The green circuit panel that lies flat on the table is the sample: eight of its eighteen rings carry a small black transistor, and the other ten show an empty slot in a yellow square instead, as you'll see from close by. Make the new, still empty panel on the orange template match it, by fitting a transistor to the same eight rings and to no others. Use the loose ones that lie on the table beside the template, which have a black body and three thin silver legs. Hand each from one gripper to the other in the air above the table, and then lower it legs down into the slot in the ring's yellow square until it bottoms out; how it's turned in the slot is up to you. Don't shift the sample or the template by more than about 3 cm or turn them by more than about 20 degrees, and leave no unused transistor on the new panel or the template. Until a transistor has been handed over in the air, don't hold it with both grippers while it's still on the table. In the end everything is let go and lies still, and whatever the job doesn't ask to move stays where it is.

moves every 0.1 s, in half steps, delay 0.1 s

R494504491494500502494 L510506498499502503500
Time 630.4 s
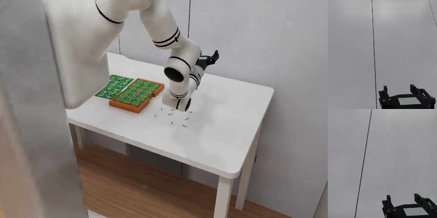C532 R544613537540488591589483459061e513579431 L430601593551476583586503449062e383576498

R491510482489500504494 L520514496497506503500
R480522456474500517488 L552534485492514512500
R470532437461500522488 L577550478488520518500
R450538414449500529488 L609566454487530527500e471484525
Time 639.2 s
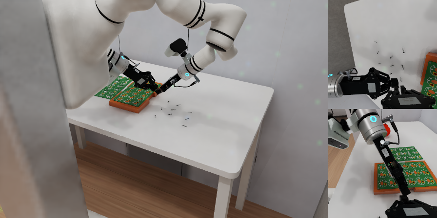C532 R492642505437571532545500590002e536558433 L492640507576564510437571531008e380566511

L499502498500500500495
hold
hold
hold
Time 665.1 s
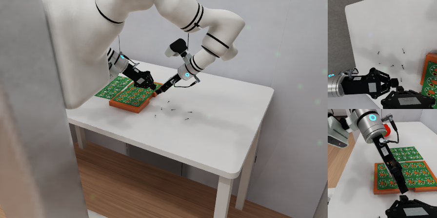C532 R492642505437571532544500590001e534561432 L491639507576564509436571531001e381563513

hold
R501500502500500500514 L500498500500500500504
R500500500500500500508
R509498496498492490505 L487496522507500512500
R520496490496484480500 L475494545513500527500
R540506488497466460500 L467500589526500548500
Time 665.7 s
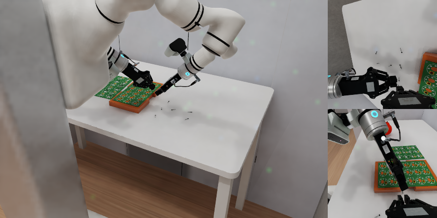C532 R494642505440575528540498592010e535558435 L488639510570571512430563533001e388557516

R553520483495452446500 L465508617534500562500
R557526486495448439500 L474510629537500565500e640404500
R553530487495446439500 L481514618534500564500e630456458
R548534491496446441500 L487528564522498549500
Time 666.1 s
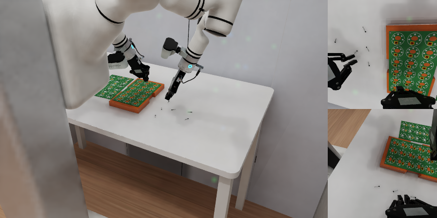C532 R507649500474596506498494600010e534550446 L479644538528590534410511542001e410541518

R538536493495448444500 L496532523513500533500
R517528495497462460500 L499528498507502517500
R502520499498474475500e473512524 L500518494
R500510500499488487500e485512510 L500508494e493522494
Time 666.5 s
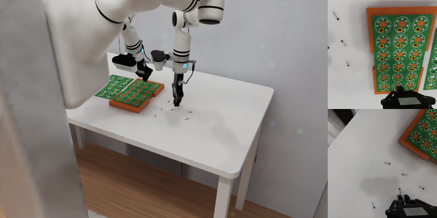C532 R512654500500600501474499597010e530548454 L480648539518591538410500543001e420543511

R492504497 Le491518499
L494506500
L497504497
hold
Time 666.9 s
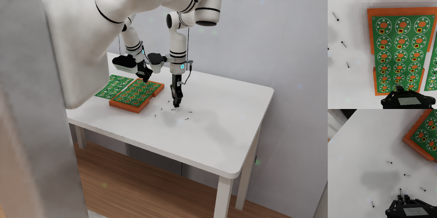C532 R511654500500600500474500596010e528549455 L479649539518591538410500543001e420545510

hold
R500510500 L499506498
R498520501 L499510496
R498522501 L499508498
R499518498
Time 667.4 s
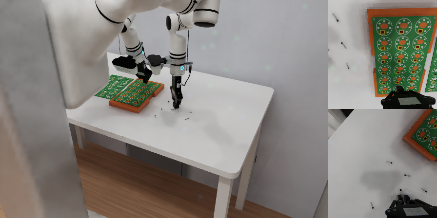C532 R511657500500600500473500596010e527550455 L479650539518591538410500543001e420546510

R502512499
R500508500 Le491512499
R500508500 Le491514499
R500508500 L494502500
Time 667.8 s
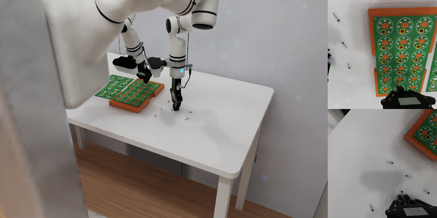C532 R511658500500600500473500596010e526551455 L480650539518591538410500543001e419547510

R502506499 L496504500
R501506497 L500506500
R501504497500500500495 L500506500
R501504497500500500495 L501504497
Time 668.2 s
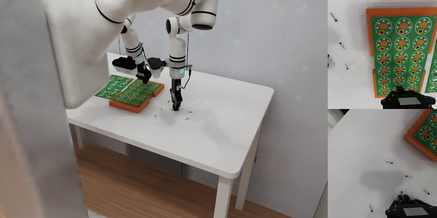C532 R511659500500600501473499596005e526552455 L479650539518591538410500543001e419548510

R501504497498500501495
hold
hold
hold
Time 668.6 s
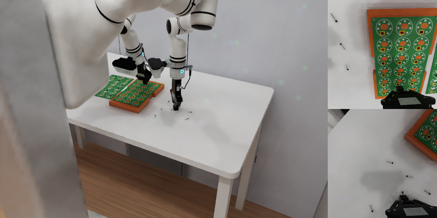C532 R511659500500600500473500596001e526552455 L479651539518591538410500543001e419548509

R500502500500500500504
R498490501502508510500 L500506500
R494478500502518521500 L500510500
R483460507504536537500 L497512499
R470450510506548552500 L497510499
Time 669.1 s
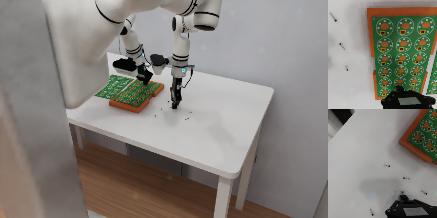C532 R506653501479598504490494599001e530553449 L479652539518591538410500543001e419549509

R465452514506554558500 L498504501500500500514
R458458515504556559500 L500500500500500500507
R454464514503554557500 L500490500
R453468512503552557500 L500484500
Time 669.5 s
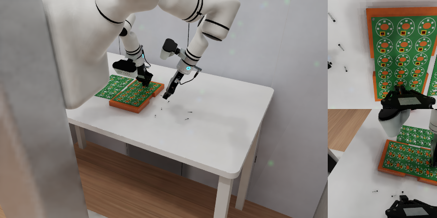C532 R497645504449584519525494597001e534556440 L479652538518591538410500543006e418548510

R467480509502538542500 L503464492494500485500
R480488504502524527500 L507448480486500471505
R491494504502512514500 L508440451479500454505
R498500501500504504500 L514438423473498440500
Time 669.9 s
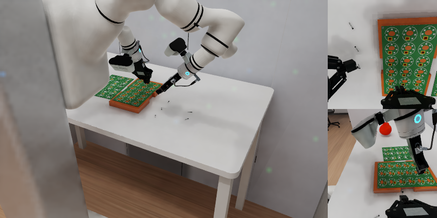C532 R492642505437571531544500590001e534561433 L482643531536588529412522543009e406548516

L520454395468502435500
L519468397468500435500
L516494422474498452500
L512512445480498467500
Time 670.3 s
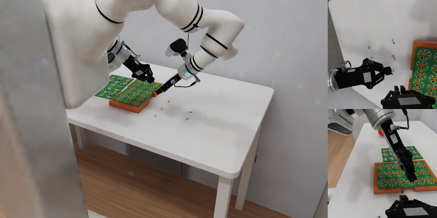C532 R492642505437571531545500590001e534562432 L488636511571569512432564535009e384558517

L509510475489498483500
L500506489494498496500
hold
hold
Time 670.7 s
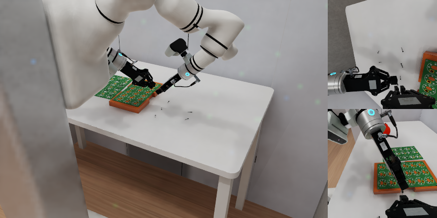C532 R492642506437571531544500590001e534562433 L489637508576564509436570531009e378565512

hold
L504502500
L508508499
L511510496
L510508494
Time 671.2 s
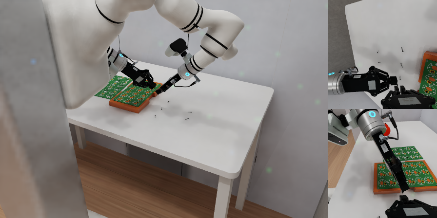C532 R492642506437571531544500590001e534562433 L490639508576565510436570531009e379565511

L509504494
L506502498
L504500499501502497495
L502498499501502497495
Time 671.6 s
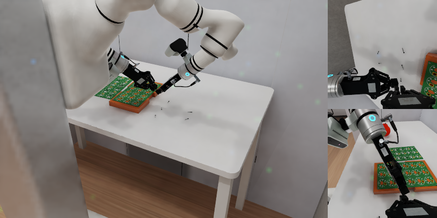C532 R492642506437571531544500590001e534562433 L491639507576564509437571531006e380566511

L500500500500500500495
hold
hold
hold
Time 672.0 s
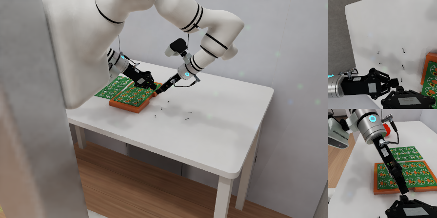C532 R492642506437571531544500590001e534562433 L491639507576564509437571531001e380566511

L499500498500500500504
R500500500500500500514
R500500500500500500508
R502498499503494497505 L483496507508500514500
R504498499504486494500 L465492516514500529500
R509498494509466485500 L440500528525500546500
